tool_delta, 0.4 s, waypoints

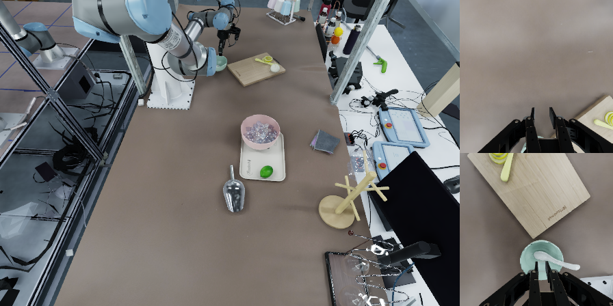R -56 886 1414, -15 99 3, -16 0 -99, 20. L -32 841 1643, 1 100 0, 99 -1 -17, 36. Camera 1004, 0 82 57, 100 0 0

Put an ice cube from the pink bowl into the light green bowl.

R506502521500500500480 L500500500500500500501
